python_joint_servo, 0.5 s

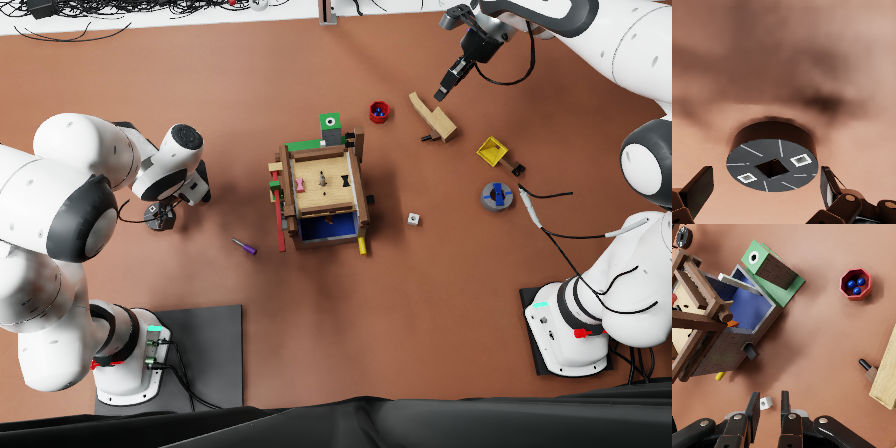R joints 63 9 -48 -115 40 107 -50, 478 -249 273, -27 47 -84, 67 -54 -51, 22. L joints -80 16 55 -154 21 145 36, 329 487 31, -10 49 -87, -98 -20 0, 88. Camera -165 28 1171, 35 -1 -94, -6 -100 -1
right.servo_j([1.096, 0.151, -0.835, -2.007, 0.695, 1.863, -0.871])
right.gripper.move(0.022)
left.servo_j([-1.391, 0.273, 0.951, -2.690, 0.370, 2.525, 0.623])
left.gripper.move(0.088)

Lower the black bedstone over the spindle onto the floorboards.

left.servo_j([-1.389, 0.274, 0.948, -2.699, 0.365, 2.535, 0.625])
